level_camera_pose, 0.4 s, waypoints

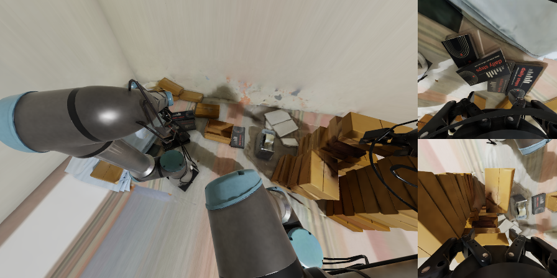R 584 346 220, 25 88 40, -85 0 53, 87. L -267 602 637, 48 87 12, -30 3 95, 88. Camera 760, 0 80 60, 100 0 0
R646586305525588540415500553087 L433651409548587512470503595088

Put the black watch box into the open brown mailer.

L424662409554575538506452587088
